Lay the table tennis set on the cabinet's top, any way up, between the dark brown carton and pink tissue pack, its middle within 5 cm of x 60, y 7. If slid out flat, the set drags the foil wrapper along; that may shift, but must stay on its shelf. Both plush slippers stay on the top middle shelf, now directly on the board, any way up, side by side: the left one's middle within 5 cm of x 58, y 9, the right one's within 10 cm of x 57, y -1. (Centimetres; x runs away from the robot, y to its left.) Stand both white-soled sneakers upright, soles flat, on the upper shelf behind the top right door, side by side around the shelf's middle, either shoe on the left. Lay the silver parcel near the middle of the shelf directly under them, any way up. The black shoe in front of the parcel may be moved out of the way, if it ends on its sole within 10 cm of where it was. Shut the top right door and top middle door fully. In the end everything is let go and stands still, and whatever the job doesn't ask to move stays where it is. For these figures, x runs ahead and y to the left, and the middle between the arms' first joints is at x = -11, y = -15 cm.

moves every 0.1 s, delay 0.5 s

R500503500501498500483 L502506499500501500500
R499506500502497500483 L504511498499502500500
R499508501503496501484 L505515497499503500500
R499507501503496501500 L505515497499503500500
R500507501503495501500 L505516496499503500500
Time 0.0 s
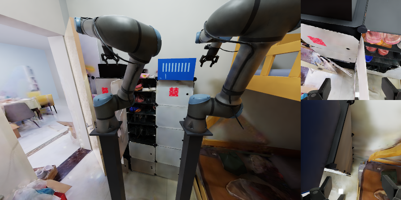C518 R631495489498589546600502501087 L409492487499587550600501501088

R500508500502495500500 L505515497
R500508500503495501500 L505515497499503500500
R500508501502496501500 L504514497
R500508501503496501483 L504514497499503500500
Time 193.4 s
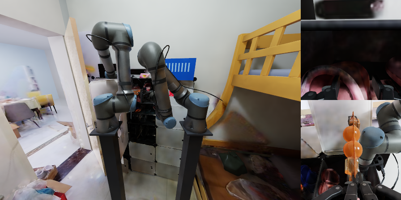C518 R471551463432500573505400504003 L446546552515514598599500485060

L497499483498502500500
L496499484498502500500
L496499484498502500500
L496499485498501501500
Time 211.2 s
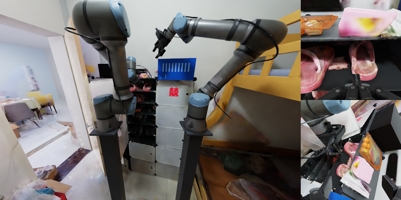C518 R506469482443567547473430566087 L471537514519534592598500480000

L504508514504498499506
L505509513504498499500
L504509514504498499500
L504507510503499500500
L503506510503498500520
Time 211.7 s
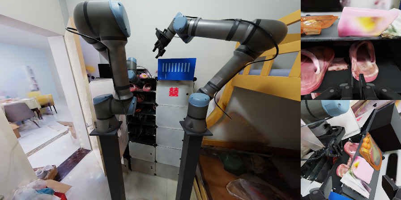C518 R506469482443567547473430566087 L472538516518532593598500481017

L503506511503498499520
L505508514504498499519
L505509514503498499506
L505508514504498500500
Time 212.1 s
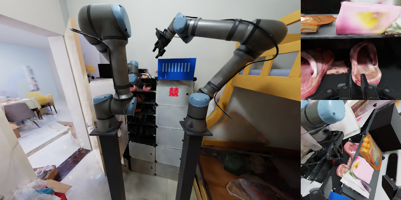C518 R506469482443567547473430566087 L473541520516527595599500483020

L504508514504498499500
L503506511503499499500
L503505511502499499500
L503504513
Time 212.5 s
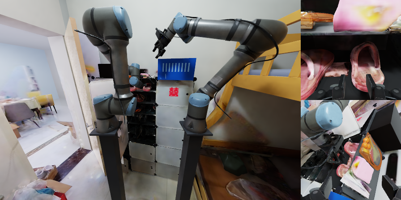C518 R506469482443567547473430566087 L475543525514523596599500486040

L503503516502500500500
L502503516502500500500
L503503516503500500500
L503503517
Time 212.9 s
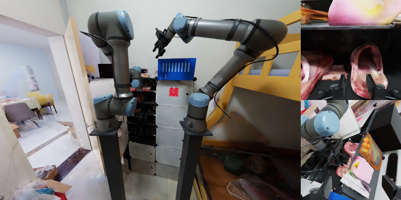C518 R506469482443567547473430566087 L476546529512519597599500488040

L503503516502499500500
L501502511
L501502509
L501501509501500500500
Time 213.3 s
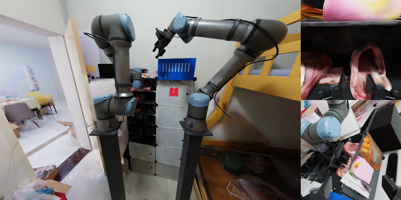C518 R506469482443567547473430566087 L477547534512517598599500488040

L502501512
L502501511502500500500
L501501510
L501502508
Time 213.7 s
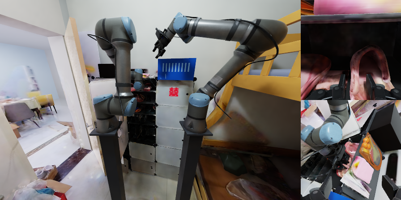C518 R506469482443567547473430566087 L477548539511515598599500489040

L501501507
L501501507
L501500506501500500500
L501501506
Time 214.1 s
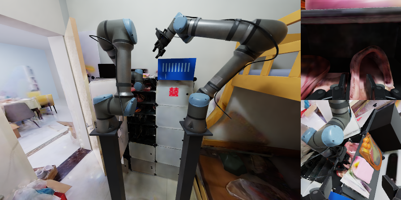C518 R506469482443567547473430566087 L478548543511513599599500489040

L501501505
L500501505
L500501504
L500501504
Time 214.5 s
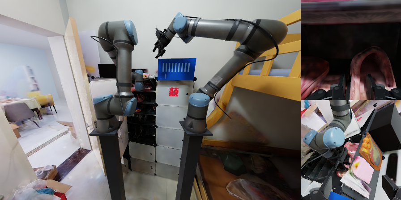C518 R506469482443567547473430566087 L478549545511513599599500489040

L501501504
L501501504
L500500503501500500500
L500501503
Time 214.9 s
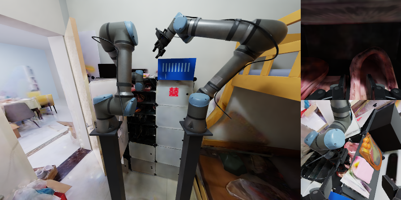C518 R506469482443567547473430566087 L479549547511512599599500489040

L500500503
L501502503
L501501503
L500501503
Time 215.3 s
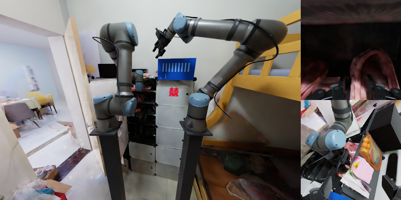C518 R506469482443567547473430566087 L479549548511512599599500489040

L500500503
L500500503
L500501503
hold
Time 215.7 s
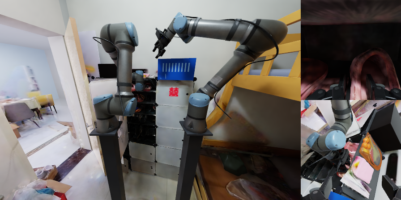C518 R506469482443567547473430566087 L479549549511511599599500489040

hold
hold
hold
L500500500501500500460
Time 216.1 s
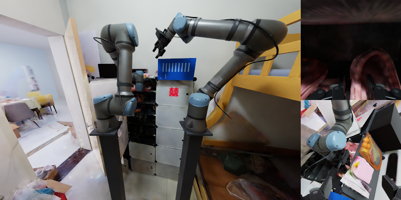C518 R506469482443567547473430566087 L479549550511511599599500489040

L500500500501500500460
L500500500500500500461
L500501500499500500478
L500500500500500500494
hold
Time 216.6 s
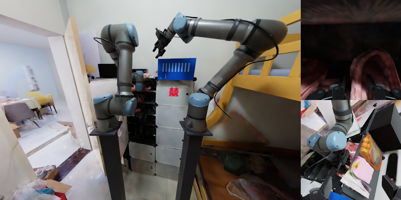C518 R506469482443567547473430566087 L479549550511511599599500489040

hold
hold
hold
hold
